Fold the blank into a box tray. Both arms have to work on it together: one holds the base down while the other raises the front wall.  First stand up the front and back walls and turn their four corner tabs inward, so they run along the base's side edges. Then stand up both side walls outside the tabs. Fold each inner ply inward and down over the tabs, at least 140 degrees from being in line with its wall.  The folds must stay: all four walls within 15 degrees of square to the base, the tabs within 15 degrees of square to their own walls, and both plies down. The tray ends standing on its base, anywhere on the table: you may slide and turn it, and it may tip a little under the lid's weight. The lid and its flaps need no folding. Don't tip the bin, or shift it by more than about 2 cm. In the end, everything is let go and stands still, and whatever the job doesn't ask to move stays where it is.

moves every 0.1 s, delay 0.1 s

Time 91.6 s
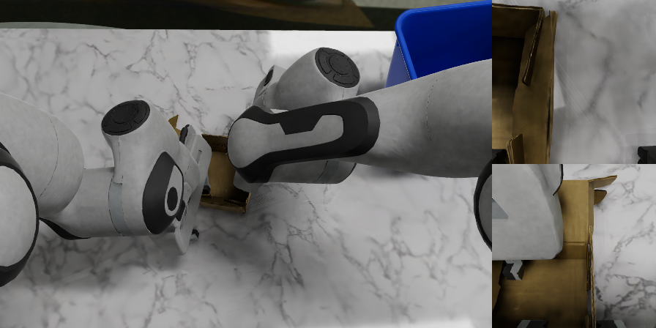C566 R500727356456589504521506598029e572607284 L483740332528595489480495402076e438600276

R497512491 L499504499
R497511495 L499504499
R498500500 L499504499
R498491503 L499504499
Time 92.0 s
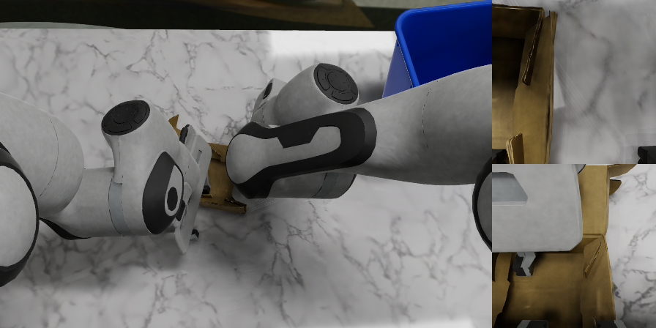C566 R499730353455589505521506598029e572608285 L483740332528595489480495402076e438600276

R501491512 L499504499
R504495520 L499504499
R503508519 L499504499
R501514514 L499504499
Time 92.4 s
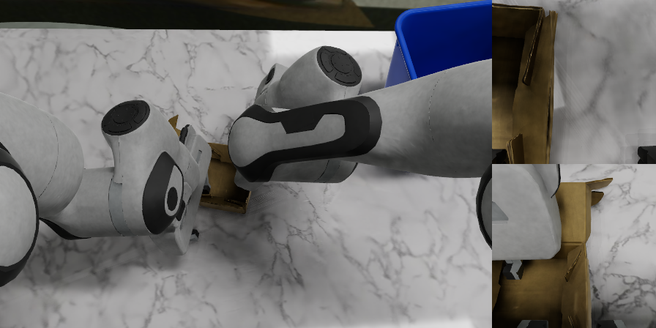C566 R501726359455589505522506597029e572607284 L483740332528595489480495402076e438600276

R499520505 L499504499
R500521502 L499504499
R501522501 L499504499
R501520502 L499504499
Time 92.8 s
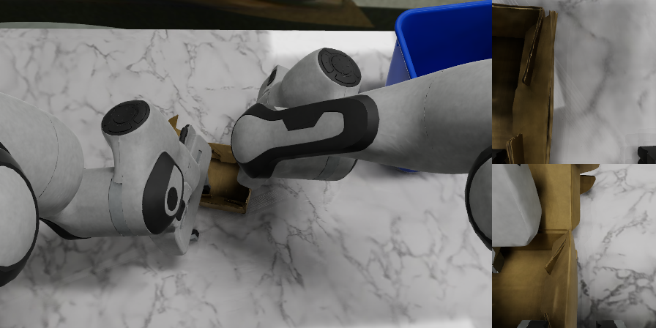C566 R501732361455589504521506597029e572612288 L483740332528595489480495402076e438600276

R501513504 L499504499
R499508504 L499504499
R499505503 L499504499
R498505502 L499504499
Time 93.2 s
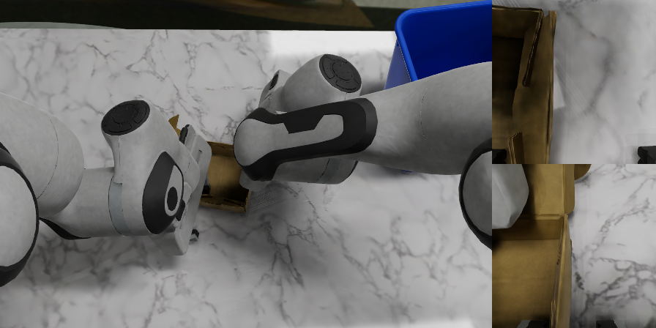C566 R502736362455589504521506597029e573615289 L483740332528595489480495402076e438600276

R498504501 L499504499
R498504501 L499504499
R498502498 L499504499
R497501495 L499504499
R496491495 L500489499
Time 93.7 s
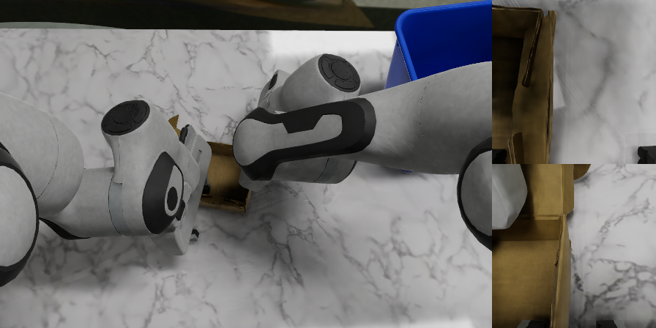C566 R502736362455589504521506598029e572615289 L483740332528595489480495402076e438599276

R496481496 L501474499500501500500
R501472494500501500532 L500461500
R506472490499501500532 L499460501
R511478482500500500520 L493470510501501500500
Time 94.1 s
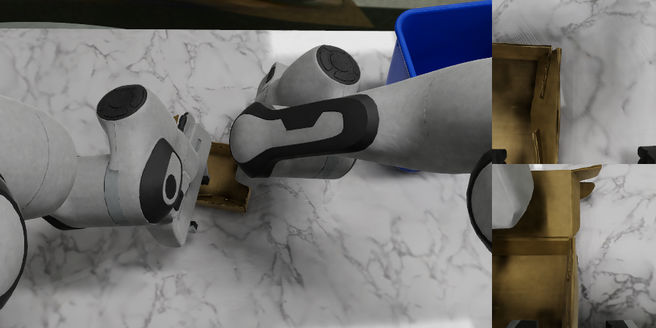C566 R501728360456589505522505597050e572609285 L483729333528595489479495402076e439594270

R511484478 L487478518
R510490477 L485482519501500499500
R506495487 L492490510
R501498496 L495491507501500499500
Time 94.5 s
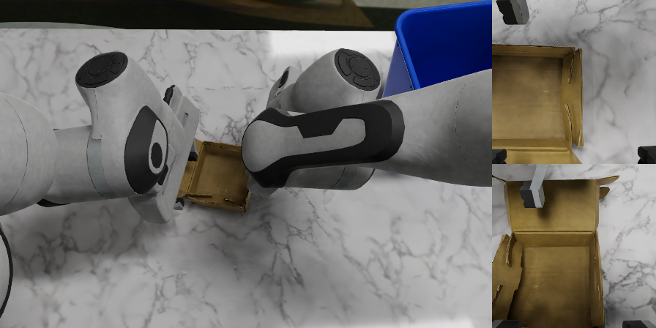C566 R506721353456590505522505597060e576602279 L478720339528596491478497402076e438590265

L495492508
R498501500 L493490511502500500500
R499502500 L494492508
R499502500 L497495505e493501498
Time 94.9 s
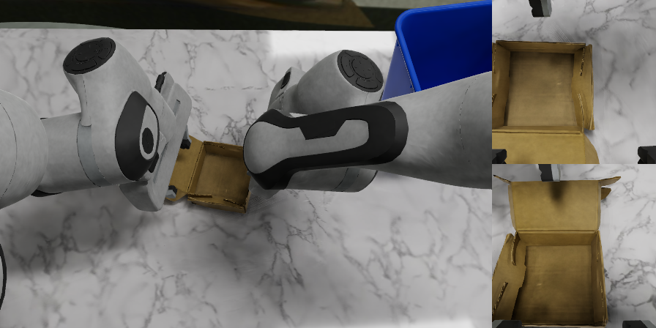C566 R506720352456590505522505597060e576601278 L476717343528596492478499402076e438589263

L496495505e492502499
L495496505
L497496505
L499496504501500500500
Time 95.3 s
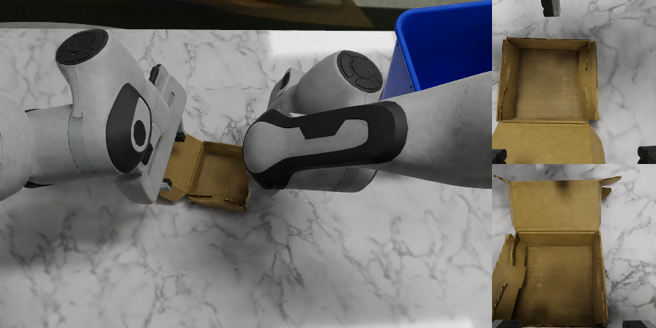C566 R506721352455589505522506598060e576601279 L474715345529596493478499402076e436589263

L498496504
L498498501
hold
hold
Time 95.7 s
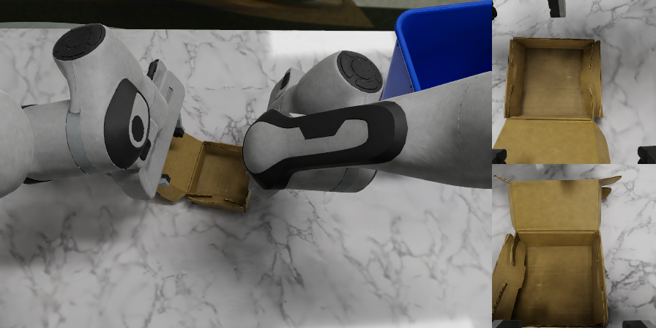C566 R506721352455589505522505598060e576601279 L474713346528596494479500402076e436589263

hold
hold
hold
hold
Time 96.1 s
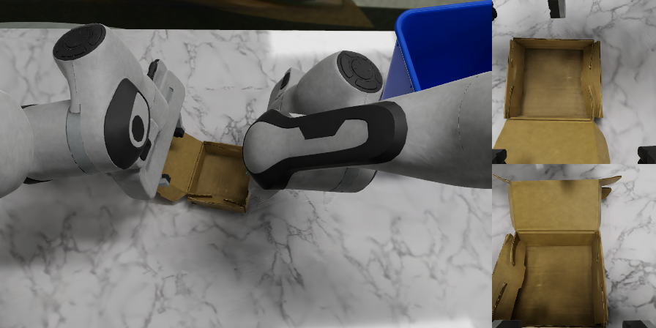C566 R506721352455589505522505597060e576601279 L474713346529596493479500402076e436589263

hold
hold
hold
hold
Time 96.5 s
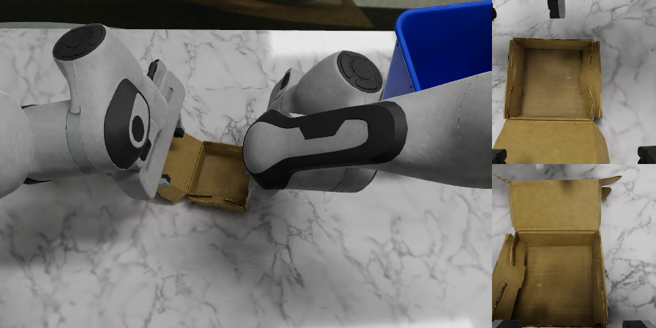C566 R506721352455589505522505597060e576601279 L474713346529596493479500402076e436589263

hold
hold
hold
hold
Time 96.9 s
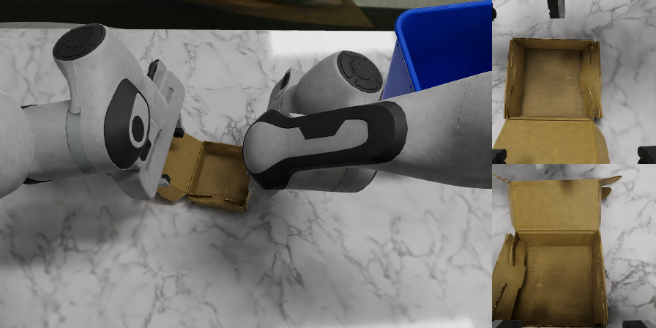C566 R506721352455589505522505597060e576601279 L474713346529596493479500402076e436589263

done
